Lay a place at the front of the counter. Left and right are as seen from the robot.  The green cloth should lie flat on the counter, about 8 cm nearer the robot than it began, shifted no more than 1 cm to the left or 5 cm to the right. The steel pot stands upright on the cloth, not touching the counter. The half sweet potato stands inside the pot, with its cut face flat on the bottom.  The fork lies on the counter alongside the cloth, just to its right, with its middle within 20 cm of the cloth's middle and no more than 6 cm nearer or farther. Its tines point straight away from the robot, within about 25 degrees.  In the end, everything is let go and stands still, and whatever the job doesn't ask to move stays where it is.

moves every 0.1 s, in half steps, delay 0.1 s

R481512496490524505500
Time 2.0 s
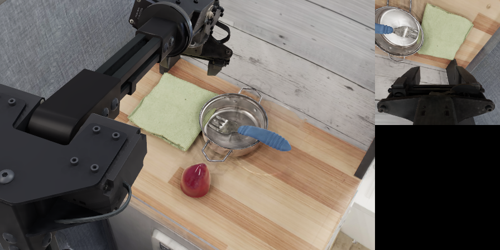C555 R501629364499593536403491521052

R463524490481548508500
R461536492475558509500
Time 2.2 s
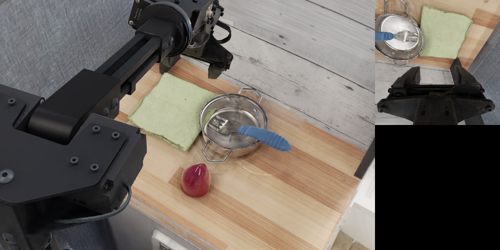C555 R501629364501594535406489532052

R461548492469562513500
R475556492467568513500
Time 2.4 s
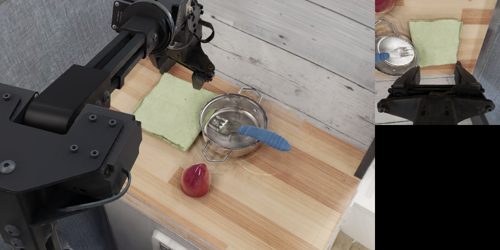C555 R498632363504596527417488554052

R484556498469568513500
R486556497477550508500
